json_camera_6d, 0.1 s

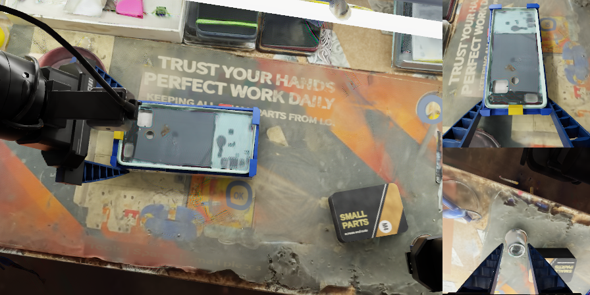R 253 118 740, -1 12 99, -99 16 -3, 37. L -125 -17 791, 62 19 76, -7 98 -19, 88. Camera 789, 0 -19 -98
{"right": {"position": [0.253, 0.118, 0.740], "rotation": [0.165, 0.979, -0.118, -0.986, 0.163, -0.033], "gripper": 0.037}, "left": {"position": [-0.125, -0.017, 0.791], "rotation": [0.783, -0.064, -0.619, -0.072, 0.979, -0.192], "gripper": 0.088}}

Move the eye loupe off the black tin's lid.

{"right": {"position": [0.253, 0.118, 0.740], "rotation": [0.165, 0.979, -0.118, -0.986, 0.162, -0.035], "gripper": 0.054}, "left": {"position": [-0.125, -0.017, 0.791], "rotation": [0.783, -0.064, -0.618, -0.072, 0.979, -0.192], "gripper": 0.075}}
